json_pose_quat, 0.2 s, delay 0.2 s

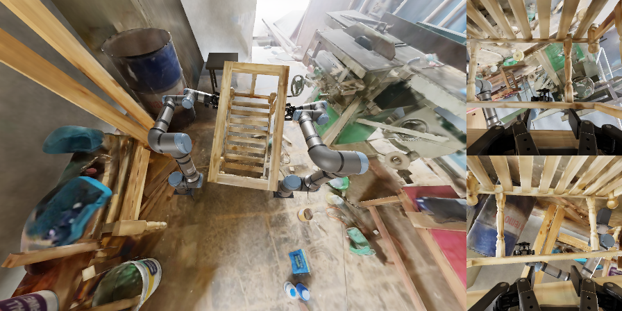R 476 -350 640, 1 96 -28, -92 -10 -37, 55. L 570 82 661, -3 -97 -25, 91 -13 40, 58. Camera -329 -19 1390, 49 2 -87, 3 -100 -1
{"right": {"position": [0.476, -0.350, 0.640], "rotation": [0.502, -0.663, 0.447, 0.329], "gripper": 0.055}, "left": {"position": [0.570, 0.082, 0.661], "rotation": [0.510, 0.670, 0.420, -0.340], "gripper": 0.058}}

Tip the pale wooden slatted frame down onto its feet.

{"right": {"position": [0.475, -0.350, 0.637], "rotation": [0.501, -0.666, 0.447, 0.326], "gripper": 0.056}, "left": {"position": [0.570, 0.081, 0.664], "rotation": [0.512, 0.670, 0.417, -0.338], "gripper": 0.057}}
